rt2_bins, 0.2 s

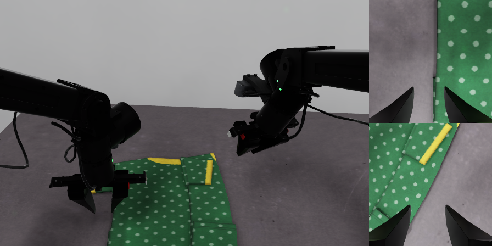R 390 -127 140, 29 38 -88, 57 -80 -16, 38. L 273 157 66, 18 5 -98, 17 -98 -2, 33. Camera -309 -53 564, 88 8 -46, 9 -100 0

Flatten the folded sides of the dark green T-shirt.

0 152 153 108 112 136 87 167 105 117 127 125 135 121 169
